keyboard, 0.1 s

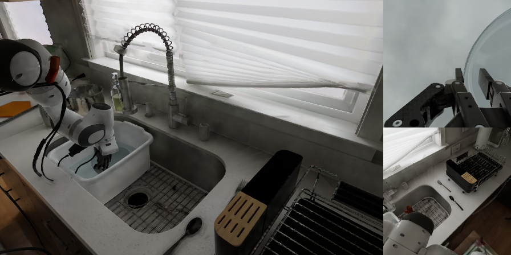R -407 723 805, -20 98 3, 15 0 99, 22. Camera 563, -1 52 85, 100 2 0

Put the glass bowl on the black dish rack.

> a1 x22
